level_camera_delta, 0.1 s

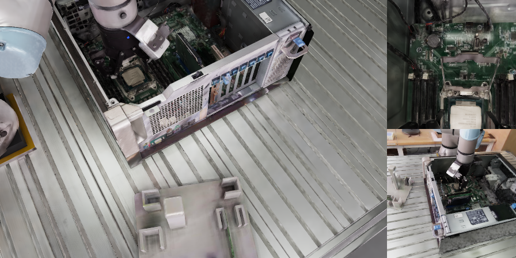R -134 570 429, 0 100 0, 86 0 52, 59. Camera 614, 0 89 45, 100 0 0

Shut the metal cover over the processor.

R500500500500500500501
